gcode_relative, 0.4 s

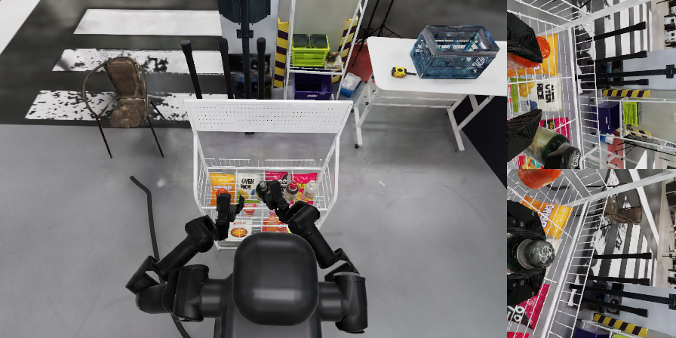R 548 31 150, 77 39 -50, 44 -90 -1, 35. L 484 171 164, 86 -8 -50, -9 -100 0, 66. Camera -81 36 1362, 51 3 -86, 5 -100 -1

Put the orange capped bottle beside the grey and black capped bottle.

T1 G91 G1 X14.3 Y23.2 Z-8.6 A-0.1 B-0.1 C1.3 S14.4
T2 G91 G1 X-8.2 Y31.5 Z0.7 A-0.3 B0.0 C2.7 S66.5
